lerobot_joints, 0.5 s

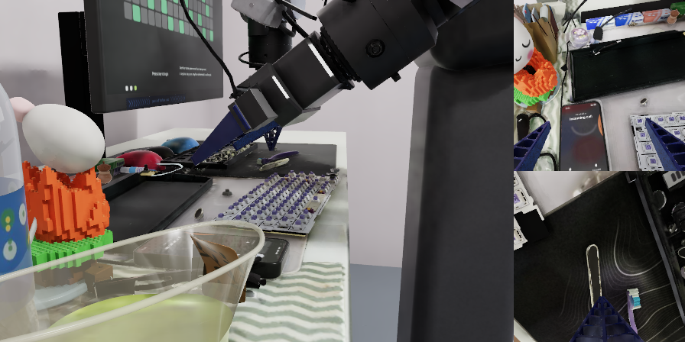R joints -56 -68 78 -118 -62 68 -84, 264 -237 47, 1 4 -100, 90 -43 -1, 0. L joints 49 19 -11 -141 10 27 92, 246 224 113, 81 -12 -57, -15 -99 -1, 103. Camera 124 675 184, 18 -96 -20, -98 -18 0
{"right_j1.pos": -56.4, "right_j2.pos": -67.6, "right_j3.pos": 77.6, "right_j4.pos": -118.1, "right_j5.pos": -61.8, "right_j6.pos": 67.8, "right_j7.pos": -84.4, "right_grip.pos": 0, "left_j1.pos": 49.1, "left_j2.pos": 18.7, "left_j3.pos": -11.4, "left_j4.pos": -141.0, "left_j5.pos": 9.6, "left_j6.pos": 27.1, "left_j7.pos": 91.7, "left_grip.pos": 100}

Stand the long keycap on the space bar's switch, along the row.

{"right_j1.pos": -53.7, "right_j2.pos": -67.4, "right_j3.pos": 76.8, "right_j4.pos": -116.1, "right_j5.pos": -59.9, "right_j6.pos": 66.0, "right_j7.pos": -87.5, "right_grip.pos": 0, "left_j1.pos": 49.1, "left_j2.pos": 18.7, "left_j3.pos": -11.4, "left_j4.pos": -141.0, "left_j5.pos": 9.6, "left_j6.pos": 27.1, "left_j7.pos": 91.7, "left_grip.pos": 100}
